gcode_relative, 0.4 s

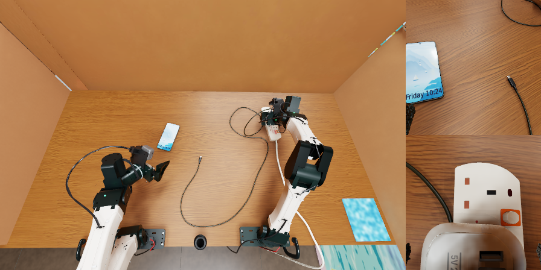R 558 -369 53, 57 4 -82, 9 -100 1, 96. L 292 178 181, 67 -56 -48, -55 -81 17, 96. Camera 63 12 851, 44 -2 -90, -1 -100 2

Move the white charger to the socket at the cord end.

T1 G91 G1 X1.9 Y0.2 Z-3.3 A0.0 B0.0 C0.0 S93.0
